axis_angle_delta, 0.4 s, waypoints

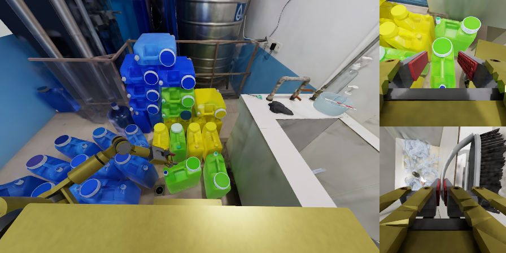R 179 -864 852, 35 -13 -93, 13 -98 18, 6. L 428 92 565, 23 -59 -78, -95 -32 -3, 58. Base. Camera 62 3 1317, 66 -1 -75, 1 -100 2

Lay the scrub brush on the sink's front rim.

right position: 0.0 1.6 5.2; rotation: -0.69 -0.59 0.42 0.4; gripper: 0.0
left position: 0.1 -0.1 0.1; rotation: -0.85 -0.53 -0.01 0.1; gripper: 5.8
base: 0.0 0.0 0.0
